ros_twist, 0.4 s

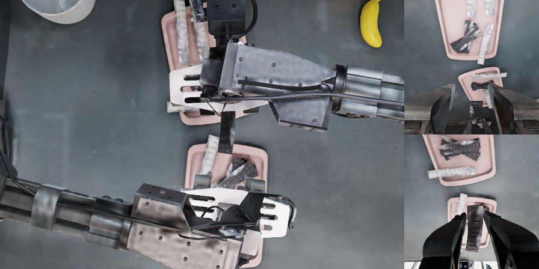R 73 -26 178, -1 0 -100, 5 -100 0, 21. L -44 -27 181, 27 -2 -96, 9 100 1, 46. Camera -8 -11 854, 5 3 -100, 2 -100 -3

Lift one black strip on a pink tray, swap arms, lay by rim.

right_twist: {linear: {x: 0.004, y: 0.000, z: -0.001}, angular: {x: -0.01, y: 0.02, z: -0.06}}
right_gripper: {position: 0.014}
left_twist: {linear: {x: 0.044, y: 0.001, z: -0.015}, angular: {x: 0.00, y: 0.00, z: 0.00}}
left_gripper: {position: 0.046}
